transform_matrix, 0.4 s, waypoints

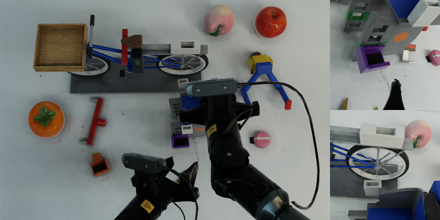R 410 -101 190, 83 1 -56, 8 -99 11, 14. L 274 -39 112, 69 -51 -51, -26 -83 48, 53. Camera 96 -8 934, 34 1 -94, 2 -100 0
right matrix: 0.553 0.083 0.829 0.410 0.136 -0.991 0.008 -0.101 0.822 0.108 -0.559 0.190; gripper: 0.014
left matrix: 0.672 -0.260 0.694 0.274 0.204 -0.835 -0.511 -0.039 0.712 0.485 -0.508 0.112; gripper: 0.053

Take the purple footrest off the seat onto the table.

right matrix: 0.539 -0.083 0.838 0.416 0.002 -0.995 -0.099 -0.101 0.842 0.055 -0.536 0.175; gripper: 0.000
left matrix: 0.497 -0.165 0.852 0.291 0.123 -0.958 -0.258 -0.007 0.859 0.233 -0.456 0.095; gripper: 0.054
